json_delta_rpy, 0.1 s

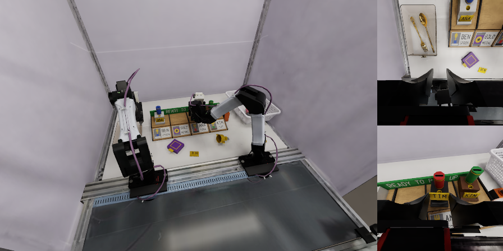R 383 -34 129, 97 -15 -20, -15 -99 0, 53. L 209 327 227, 58 0 -81, 1 -100 0, 38. Camera -432 176 756, 72 -14 -68, -19 -98 0

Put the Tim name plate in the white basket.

{"right": {"grip": 0.14}, "left": {"grip": 0.43}}
